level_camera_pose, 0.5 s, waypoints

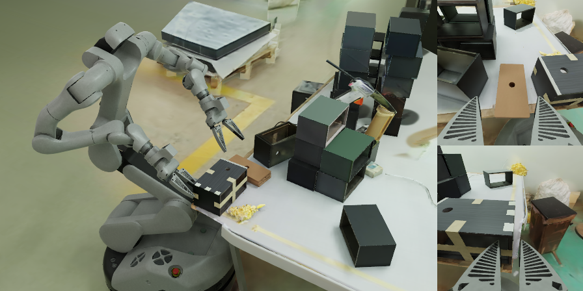R -98 1192 1418, 74 54 -40, -47 -1 -88, 39. L 66 1145 1688, 53 73 -44, -64 0 -77, 113. Camera 1264, 0 56 83, 100 0 0
R475798605574554460453499412039 L516786672553573456436500423113

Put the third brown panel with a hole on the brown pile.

R464783610574554460453500412060 L516786672553573456436500423114
